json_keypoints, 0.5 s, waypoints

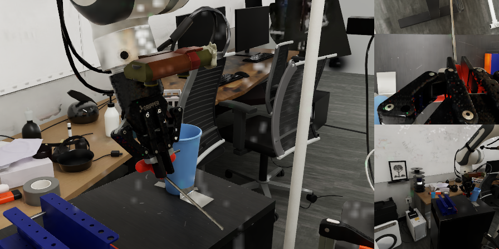R 466 29 395, -34 3 -94, 26 96 -6, 15. Camera 171 517 674, 43 -84 -34, -89 -46 0
{"arm": {"points": [506.1, 24.7, 507.8, 461.2, 11.9, 395.9, 470.4, 45.5, 393.8]}}

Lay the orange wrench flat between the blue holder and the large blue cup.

{"arm": {"points": [582.8, -4.3, 394.0, 500.0, -5.0, 306.5, 505.0, 14.4, 304.0]}}
